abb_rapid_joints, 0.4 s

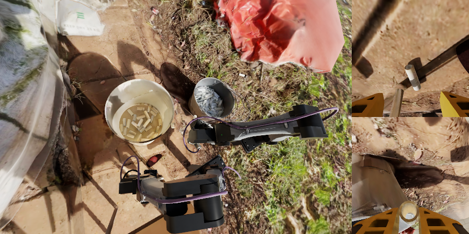R joints 64 116 64 -32 32 -71, 237 100 250, 52 -15 -84, 65 71 27, 14. L joints 66 124 51 -26 -6 6, 89 427 149, -16 -9 -98, 86 -51 -9, 50. Camera 218 422 930, 13 -33 -93, -48 -85 24
T_ROB_R: MoveAbsJ [64.1,115.7,63.7,-31.7,32.2,-71.4], vmax, fine, tool0;
T_ROB_R: g_MoveTo 14.0;
T_ROB_L: MoveAbsJ [66.4,124.0,51.4,-26.1,-6.4,6.0], vmax, fine, tool0;
T_ROB_L: g_MoveTo 50.1;

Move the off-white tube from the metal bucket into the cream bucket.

T_ROB_R: MoveAbsJ [64.1,109.4,76.0,-44.0,31.3,-65.1], vmax, fine, tool0;
T_ROB_R: g_MoveTo 0.0;
T_ROB_L: MoveAbsJ [67.9,128.1,48.7,-23.2,-6.4,5.2], vmax, fine, tool0;
T_ROB_L: g_MoveTo 49.8;
